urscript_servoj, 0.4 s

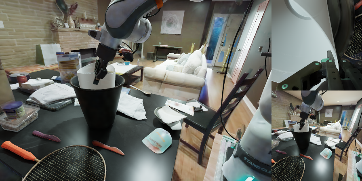R joints -15 5 28 -120 10 144 -55, 622 160 305, 29 22 -93, -85 50 -15, 7. Camera 159 505 522, 52 -74 -41, -80 -59 6
servoj([-0.2581, 0.0955, 0.4804, -2.1009, 0.1756, 2.5193, -0.9643])
rq_move(237)

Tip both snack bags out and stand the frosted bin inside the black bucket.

servoj([-0.2503, 0.0819, 0.4798, -2.1212, 0.1577, 2.5287, -0.9366])
rq_move(254)
